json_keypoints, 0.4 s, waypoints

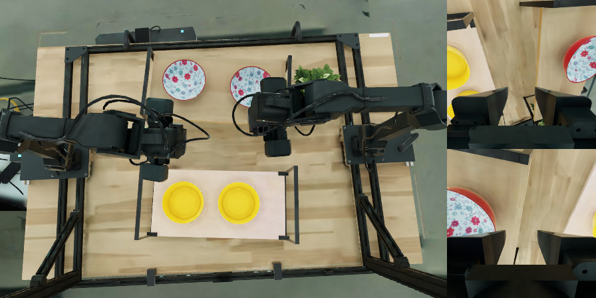R 43 -127 221, 17 35 -92, -98 -2 -19, 40. L 3 109 248, 25 -31 -92, 94 -14 31, 39. Camera -185 -20 1029, 19 0 -98, -5 -100 -1
{"right": {"points": [23.0, -168.3, 332.2, 72.9, -126.3, 227.1, 13.8, -127.5, 215.8]}, "left": {"points": [-26.9, 146.0, 357.8, 31.1, 104.7, 256.8, -24.7, 113.3, 238.6]}}

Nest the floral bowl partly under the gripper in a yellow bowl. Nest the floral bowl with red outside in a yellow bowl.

{"right": {"points": [31.2, -171.6, 336.2, 83.2, -128.5, 232.5, 24.4, -131.1, 219.5]}, "left": {"points": [-3.2, 145.2, 357.5, 57.3, 102.8, 258.3, 1.1, 111.2, 238.6]}}
